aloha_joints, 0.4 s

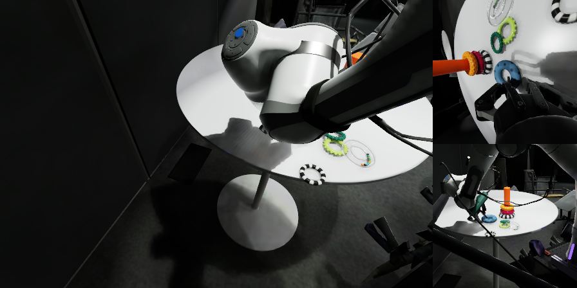R joints 56 49 -34 -102 -15 130 32, 592 156 25, 11 -61 -79, -15 77 -62, 38. Camera 265 536 423, 62 -29 -73, -42 -91 1
[0.985, 0.848, -0.586, -1.774, -0.254, 2.269, 0.554, 0.43]

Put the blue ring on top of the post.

[0.989, 0.844, -0.589, -1.791, -0.258, 2.288, 0.562, 0.40]
